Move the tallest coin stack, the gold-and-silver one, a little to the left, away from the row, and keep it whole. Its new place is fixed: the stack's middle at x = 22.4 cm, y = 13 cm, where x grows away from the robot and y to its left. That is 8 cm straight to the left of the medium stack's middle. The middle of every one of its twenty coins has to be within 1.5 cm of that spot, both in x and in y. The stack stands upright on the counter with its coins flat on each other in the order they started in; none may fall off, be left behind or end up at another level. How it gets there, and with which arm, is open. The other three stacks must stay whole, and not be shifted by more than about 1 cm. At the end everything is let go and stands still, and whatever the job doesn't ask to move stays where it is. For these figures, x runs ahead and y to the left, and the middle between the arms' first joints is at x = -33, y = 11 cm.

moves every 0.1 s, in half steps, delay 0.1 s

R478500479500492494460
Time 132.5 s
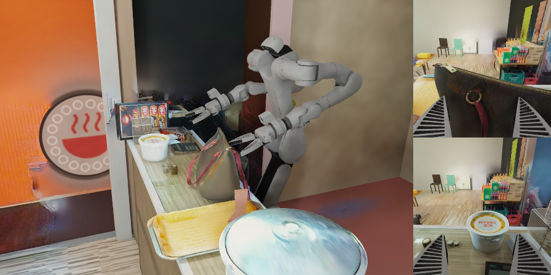C520 R476657755413537468465499594119e634618795 L531655641411533470468501595119e680593700

R458500457501484485460
R445486446500482487469
R445484440498484487495
R449488435498486487500
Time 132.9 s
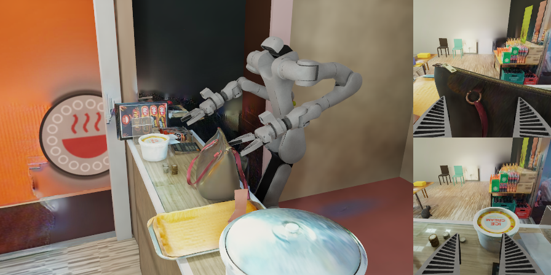C520 R470660748421546460457503590071e617637795 L531655641411533470468501595119e680593700

R450484433498486487500
R457492431494488492500e333554540
R468494465501496490500e347522590
R472506460504498482500e325510586
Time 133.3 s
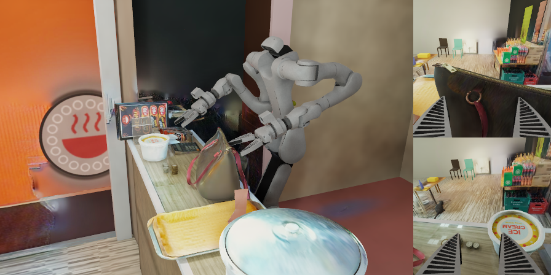C520 R464659735428551452450509586070e587654794 L531655641411533470468501595119e680593700

R469510449504496476500e304500572
R465516437504498472500e297490563
R465518426505500468500e277432650
R466524424506504466500e257366698
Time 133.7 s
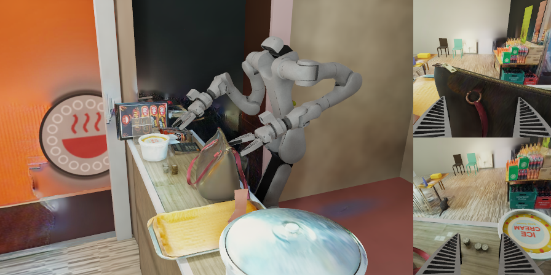C520 R462659722435555447447516583070e564652807 L531655641411533470468501595119e680593700

R465548443510514459500e242300705
R463570466515524457500e240256662
R450576493519532460500e264258602
R424574517520546462500e288264547
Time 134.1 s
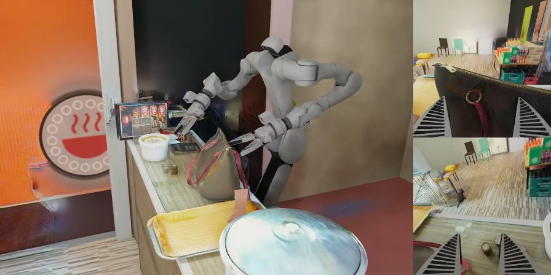C520 R468661700449563441443527578070e537638823 L531655641411533470468501595119e680593700

R408568525517556464500e287242496
R401556539516558467500e314254474
R393558543517568466500e314250438
R387562542519576464500e324262405
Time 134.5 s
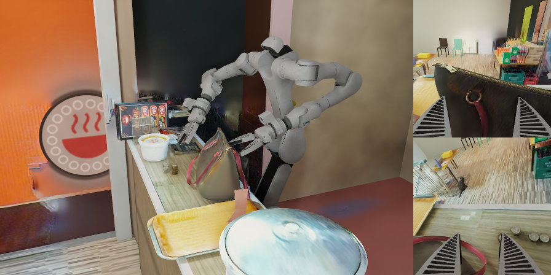C520 R473669688459572444452535580070e511618821 L531655641411533470468501595119e680593700

R385564544523582466500e337278380
R381558547525582471500e359304367
R381538555524570485500e394334388
R392514540521556495500e428378400
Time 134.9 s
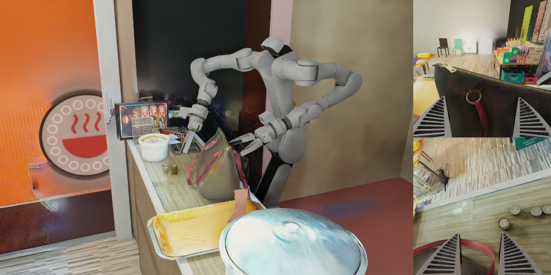C520 R470681688464584460483536592070e496603810 L531655641411533470468501595119e680593700

R428480493506534500500e460438422
R483498475499520496500
R498510487500512494500
R503512491500510494500e491484467
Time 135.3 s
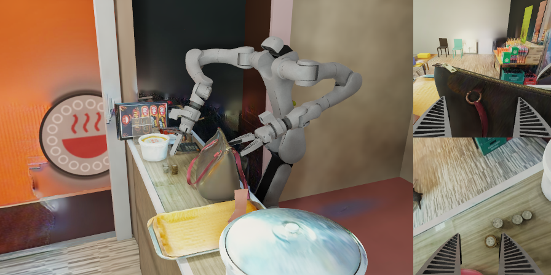C520 R458682689459587474506531595070e487590796 L531655641411533470468501595119e680593700

R502514494501512492500e491476467
R495502490501510496500
R494502492501510498500
R498506493499510496500
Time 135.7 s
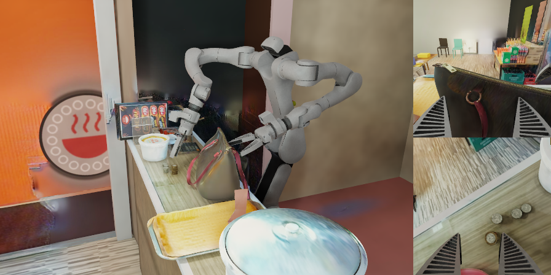C520 R459684687461589478515530594070e486587790 L531655641411533470468501595119e680593700

R502512494500510494500e495492477
R503510499502508494500e497488480
R495498496
R496496499
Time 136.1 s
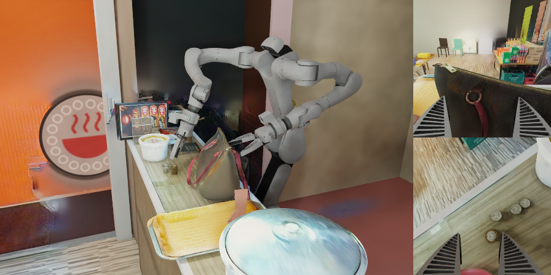C520 R459687687463591481520528594070e485587787 L531655641411533470468501595119e680593700

hold
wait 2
R495518496500498500500
R493538495500492500500
R498556499500492500500
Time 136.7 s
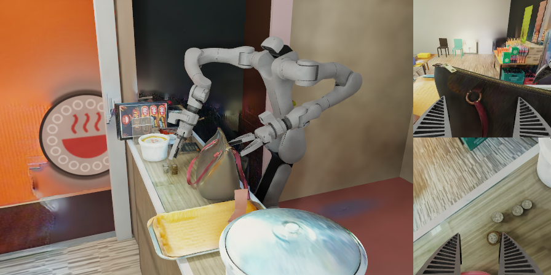C520 R458689686463591480519529594070e486588786 L531655641411533470468501595119e680593700

R501556503
R504542501
R503534499
R500532500
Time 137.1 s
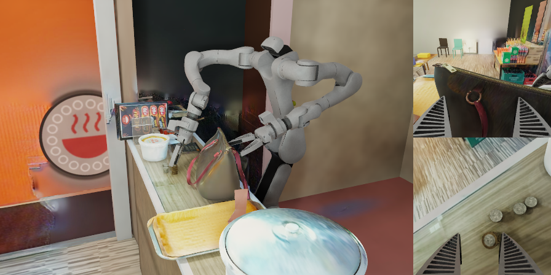C520 R458696686464591479517529594070e486592786 L531655641411533470468501595119e680593700

R501532503
R502522501
R500518500
R500518500
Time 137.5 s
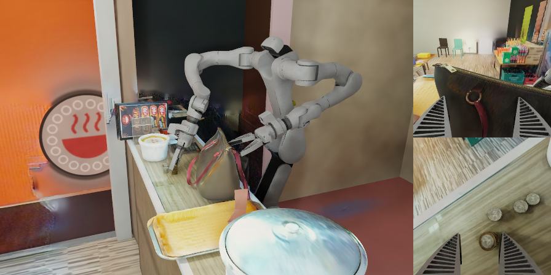C520 R458700686464591479517529594070e487594785 L531655641411533470468501595119e680593700

R500518500
R500514500
R499512502
R501514503
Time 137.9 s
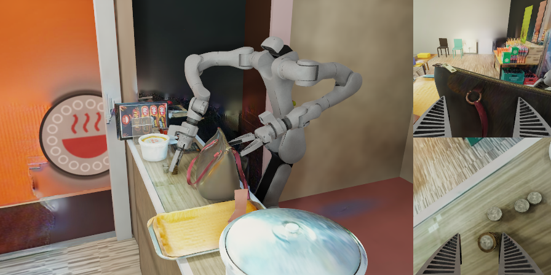C520 R458703686464591479517529594070e487595785 L531655641411533470468501595119e680593700

R500514500
R500512500
R500510500
R499508502
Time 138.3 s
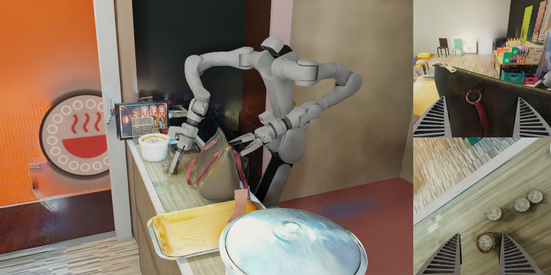C520 R458704686464591479517529594070e487596785 L531655641411533470468501595119e680593700

R499506502
R499506502
R500506500
R500506500
hold
